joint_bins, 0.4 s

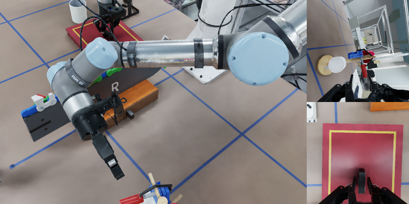R joints 25 -94 119 -73 107 -14, 292 -353 63, 1 0 -100, 100 -7 1, 37. L joints -47 -165 -38 -51 -66 150, 745 340 258, 11 95 -28, 25 24 94, 44. Camera 936 621 904, -47 -46 -75, -75 66 7

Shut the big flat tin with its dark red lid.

132 126 142 115 131 124 119 128 128 128 128 128 128 128
